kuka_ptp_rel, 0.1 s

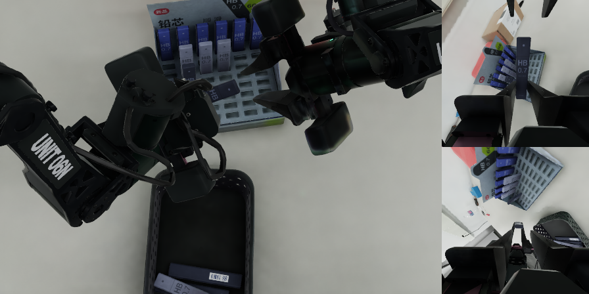R joints 18 114 53 3 -34 80, 348 -68 197, 21 68 -71, -69 -42 -60, 32. L joints -44 132 43 50 -11 37, 351 17 138, 70 -40 -60, -72 -41 -56, 17. Camera -13 -13 838, 40 -2 -92, -2 -100 1

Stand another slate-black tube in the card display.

R: GRIP(33.1)
L: PTP_REL {A1 -0.13, A2 0.03, A3 0.03, A4 0.06, A5 -0.37, A6 -0.06}
L: GRIP(0.0)
